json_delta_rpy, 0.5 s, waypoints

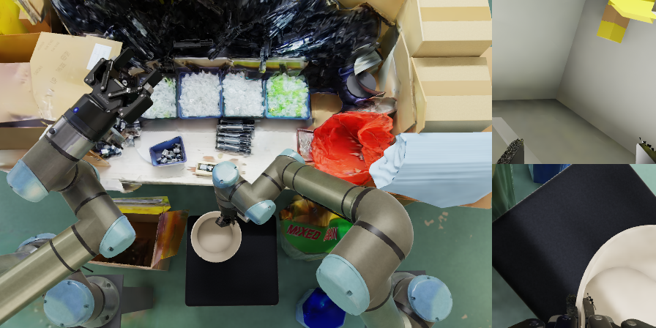R 252 49 -34, -26 -3 -96, -73 66 18, 6. L 434 190 690, 72 -68 16, 69 66 -29, 87. Camera 22 8 1396, 29 0 -96, -1 -100 0

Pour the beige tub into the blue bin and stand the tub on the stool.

{"right": {"position": {"x": -63.0, "y": -47.5, "z": -76.5}, "rotation": {"roll": -8.1, "pitch": 11.1, "yaw": -4.4}, "grip": 0.00}, "left": {"position": {"x": 0.1, "y": 0.1, "z": 0.1}, "rotation": {"roll": -0.1, "pitch": 0.0, "yaw": 0.1}, "grip": 1.00}}
